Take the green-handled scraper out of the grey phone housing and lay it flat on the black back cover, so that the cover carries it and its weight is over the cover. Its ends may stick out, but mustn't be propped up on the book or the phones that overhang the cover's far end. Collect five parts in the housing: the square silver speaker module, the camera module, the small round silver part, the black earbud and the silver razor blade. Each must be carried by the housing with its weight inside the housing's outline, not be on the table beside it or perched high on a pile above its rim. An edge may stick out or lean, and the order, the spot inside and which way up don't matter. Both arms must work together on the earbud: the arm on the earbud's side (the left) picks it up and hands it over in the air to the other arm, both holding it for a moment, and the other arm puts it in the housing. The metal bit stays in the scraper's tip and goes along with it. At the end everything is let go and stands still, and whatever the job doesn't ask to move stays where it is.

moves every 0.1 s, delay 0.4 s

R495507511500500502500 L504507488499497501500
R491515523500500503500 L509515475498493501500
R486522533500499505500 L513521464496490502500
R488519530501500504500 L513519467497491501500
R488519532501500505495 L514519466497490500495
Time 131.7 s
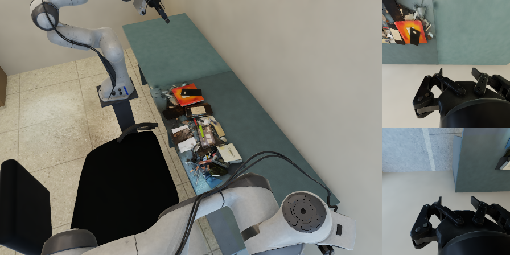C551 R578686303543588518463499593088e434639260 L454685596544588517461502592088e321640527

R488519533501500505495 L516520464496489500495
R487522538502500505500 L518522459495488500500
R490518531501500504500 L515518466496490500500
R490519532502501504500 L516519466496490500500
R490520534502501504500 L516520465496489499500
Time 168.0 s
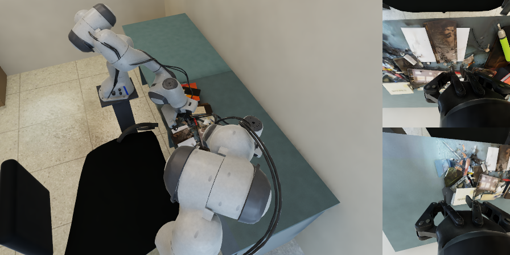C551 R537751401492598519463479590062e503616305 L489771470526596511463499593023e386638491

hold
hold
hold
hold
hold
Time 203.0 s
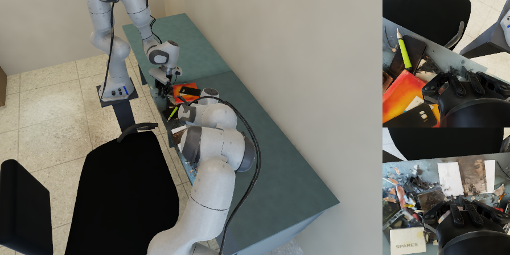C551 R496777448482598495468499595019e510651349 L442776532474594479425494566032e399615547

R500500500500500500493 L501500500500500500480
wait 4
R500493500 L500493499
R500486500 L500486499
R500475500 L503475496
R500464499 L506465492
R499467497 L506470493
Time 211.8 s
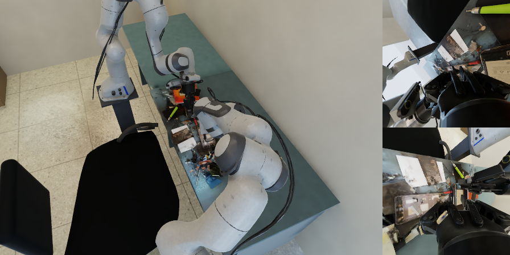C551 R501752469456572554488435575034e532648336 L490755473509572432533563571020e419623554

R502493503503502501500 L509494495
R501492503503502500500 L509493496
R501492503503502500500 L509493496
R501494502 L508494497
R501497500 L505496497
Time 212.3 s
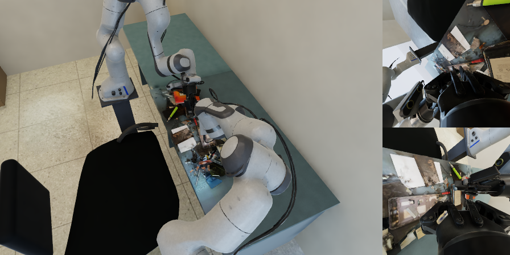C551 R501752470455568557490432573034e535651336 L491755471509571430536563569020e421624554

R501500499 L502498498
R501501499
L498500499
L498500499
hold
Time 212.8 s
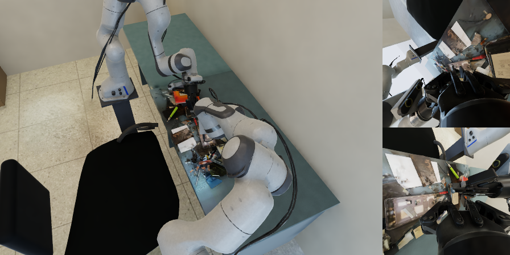C551 R501750471456567560491430571034e536651335 L493753470511570430536563569020e421624554

hold
hold
hold
R496502500
R493504500
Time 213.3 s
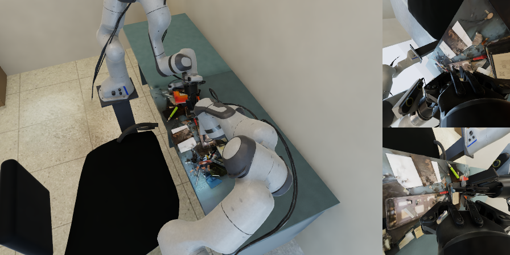C551 R501750471456567560491430571034e536652335 L493753469510570429536564568020e421624554

R491506500
R490507500
R491506501
R491505502
R491504503
R493503503
R495503502
R498502502
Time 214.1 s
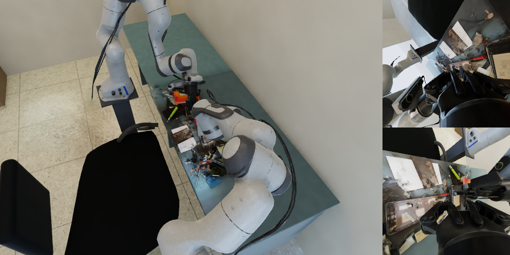C551 R498752470456567560491430571034e536652336 L493753469510570429536564568020e421624554

R499502502
R500501502
R500501502499500500466
R500501502499500500466
R500501502500500500470
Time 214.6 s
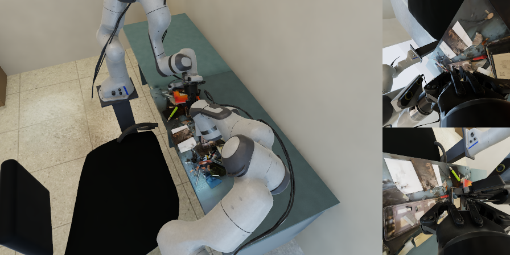C551 R496753471455566560491430571034e536653337 L493753469510570429536564568020e421624554

R501501502500500500480
R500498503500500500486
R500498503500500500486
R500498503500500500486
R500498503
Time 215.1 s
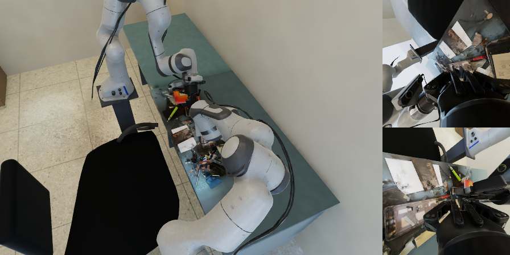C551 R496753470456567560491430571014e536653337 L493753470510570429536564568020e421624554

R500498502
R500498502
R500498502 L499499498
R500498501 L499499498
R500498501 L499499498
R500498501 L499499498
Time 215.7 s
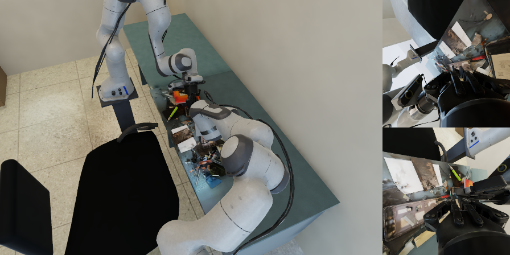C551 R496753471456567560490430571014e535653337 L493754470510570429536564568020e421624554

R500498501 L499499498
R500498501 L499499498
L499499497
L499499497
L499499497
L499499497
L499499497
L499499497
L499499497
L499499497
L499499497500501501518
L499499497500501501519
L499499497500501501519
R499501498 L500500500500500500510
R499505493 L502502503
R500506492 L503502505
R500506492 L503502504
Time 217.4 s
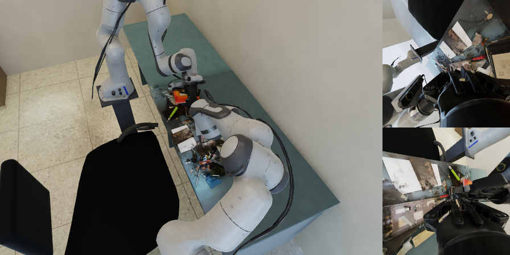C551 R497752472456566560491430571014e535653337 L493753469510569429536564567033e421624554

R500506493 L503502504
R500504494 L503502504
R501502496 L503502504
R501500498 L502501503
L501501502
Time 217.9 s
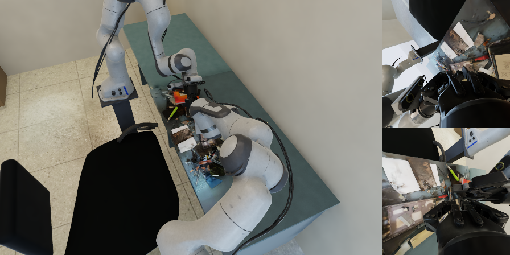C551 R496752472456566560491430571014e535653338 L492753468509569429537564567039e421624554

R507497497499500498490 L487501508
R514496495499500497490 L474502515
R515496495499500497490 L472502515
R517502491495500490490 L468497523
R518509488492499484490 L467491530
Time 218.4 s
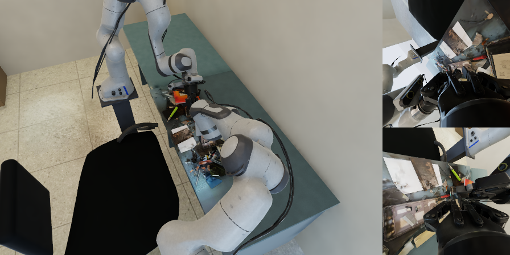C551 R497753471456567560491430571014e535653337 L493753470510569429536564568039e421624554

R512508490492499484490 L473490527
R510506490491500482490 L472488533
R511506489490500480490 L470487536501502498500
R511506490492500482490 L474489529501502498500
R512507489491500481490 L473488533502501497500
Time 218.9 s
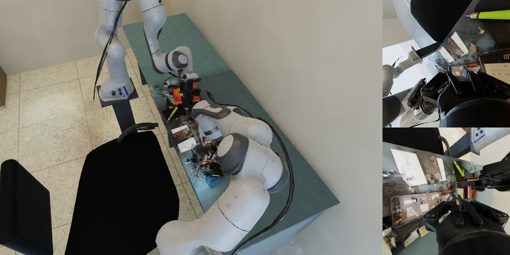C551 R503756469461572557487434574014e532650337 L486753476509569428534565568039e414621553

R513509487490499480490 L472487535502501497500
R511509488492499483490 L476489529501501497500
R508509490493499485490 L477489531501501497500
R505509491493499487490 L479489528501501496500
R505511490493499487490 L480489526500501497500
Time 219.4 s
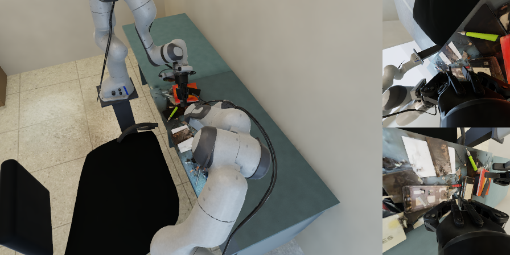C551 R507760466478585548475447581014e516643341 L479750487508569428534566567039e400615545

R503509492494498489490 L483491522500502497500
R500510495496498492490 L487493514500502497500
R498512497497497494490 L490496508500503497500
R498513498498497495490 L492498503500503497500
R497512499498497496490 L493499501500503497500
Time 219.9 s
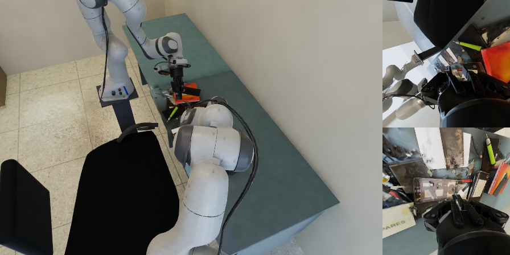C551 R512764463493591540469460586014e505641343 L472747497509570429533565568039e387614535

R495514500498497497490 L494499500499503498500
R494515501499497497490 L494499499499503498500e496500499
R493517502499497498490 L496499500499502498500
R493518503500497498490 L497499500
R493515504500497498490 L498499499
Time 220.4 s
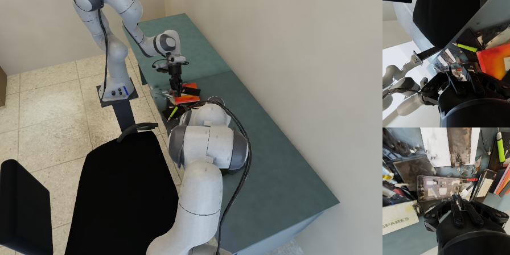C551 R514766461498593538467464587014e501641344 L471746500510570430533564569039e383614532

R494512505501497498490 L499499498
R494509506501497498490 L500499497
R494507507501497498490 L501500498
R494507507501497498490
R494507507501497498490
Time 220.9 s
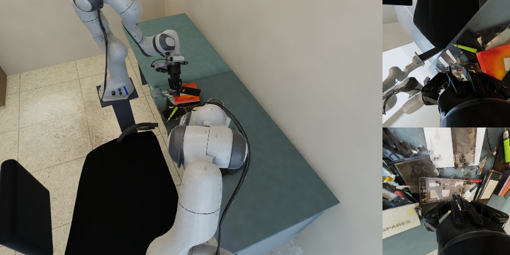C551 R514769460498593536467466588014e501642345 L469746501510570429536564568039e382614531

R495506507502498498490
R497505507
R499503506
R500501503
R501499502
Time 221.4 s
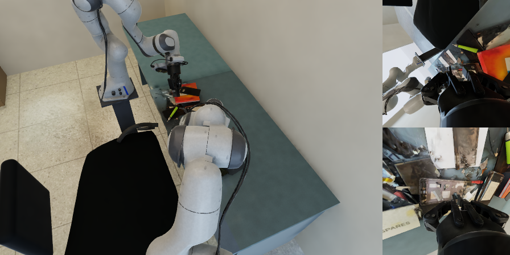C551 R513770460499593536465466587014e501643345 L469745500509570429537564568039e382614531

R501498500
R501498499
hold
R500499498
R499499498
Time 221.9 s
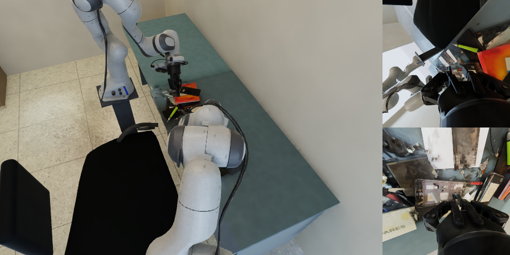C551 R512772462499593537464465587013e500645347 L469745500510569429536564568039e382614531

R499499498
R499499498
R499499498
R499499498
R499499498
R499499498
R499499498499500500514
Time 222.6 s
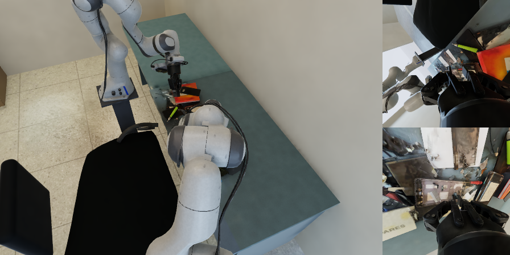C551 R512772462500593537464465587013e500645347 L469746500510570429536564568039e382614531

R499499498499500500512
R500499498499500500512
R500499498
R501499498
R501499498
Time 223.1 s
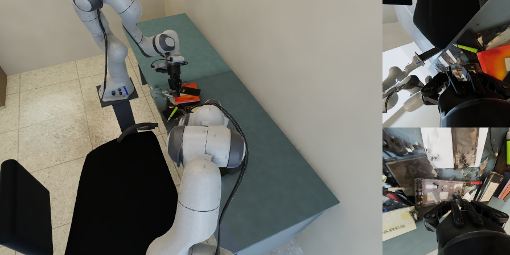C551 R512772462500593537464465587018e500645347 L469746500510570429536564568039e382614532

R501499498
R500500498
R500500498
R499500498
hold
R500489495
R500477490
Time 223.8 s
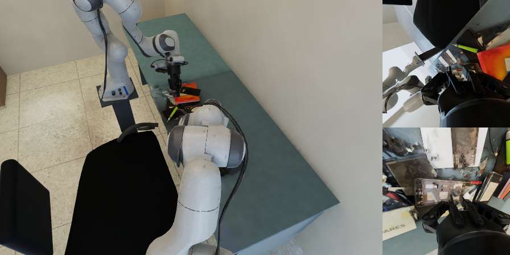C551 R512771462500593537464465587026e500644347 L469746500510570429536564568039e382614532

R509466482495499498500
R518458475489499495500
R528454470483500493500
R533452468480500491500
R523466480486500494500
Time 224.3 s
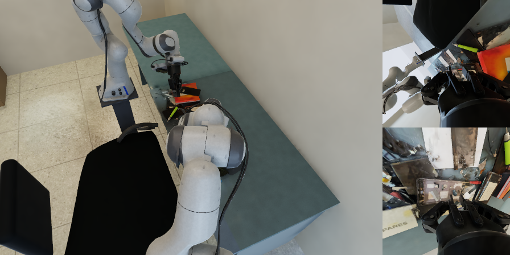C551 R512769460500593536464466587026e500642345 L469746500510570429536564568039e382614532

R511481493492500496500
R502496502497500499500
R498505506
R498507508
R499506510
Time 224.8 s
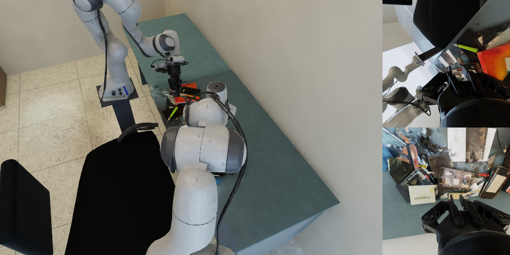C551 R522752449508598517462487592026e497633336 L469746500510570429536564568039e382614532

R499506510
R500504509
R500503507
R500501505
R500499502
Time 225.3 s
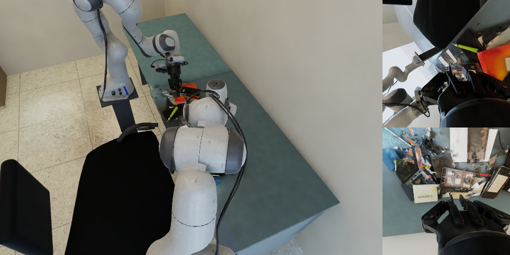C551 R522752448508599515462490592026e497632336 L469746500510570429536564568039e382614532

hold
R499498499
R499499498
R499499498
R499499498
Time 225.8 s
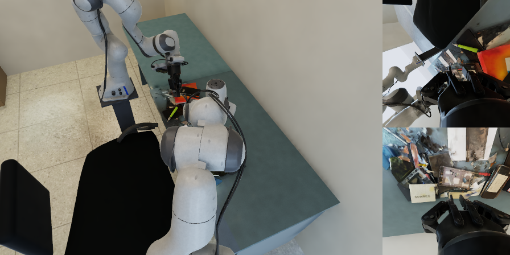C551 R522753450509598515462489592026e497634338 L469746500510570429536564568039e382614532

R499499498
R499499498
R499499498
R499499498
R499499498
R499499498
R499499498
R499499498
R500499498
R500499498
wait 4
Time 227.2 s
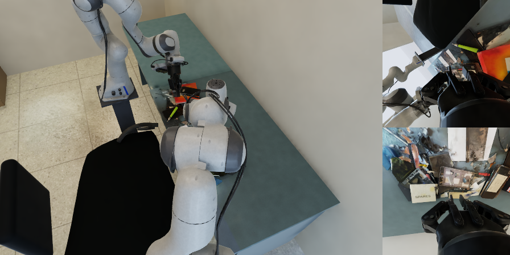C551 R522753450509598515462489592026e497633337 L469746500510570429536564568039e382614532

done
